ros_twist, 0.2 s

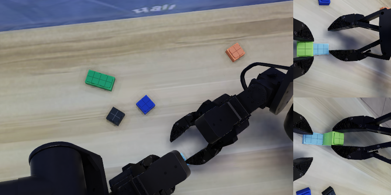R 197 -85 57, -23 62 -75, 94 35 0, 48. L 157 -27 79, 14 -45 -88, -96 -29 0, 30. Camera 154 7 972, 18 -5 -98, -25 -97 0

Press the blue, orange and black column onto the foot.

right_twist: {linear: {x: 0.105, y: 0.106, z: 0.019}, angular: {x: -0.27, y: -0.14, z: 0.31}}
right_gripper: {position: 0.049}
left_twist: {linear: {x: 0.000, y: 0.000, z: 0.000}, angular: {x: 0.00, y: 0.00, z: 0.00}}
left_gripper: {position: 0.000}
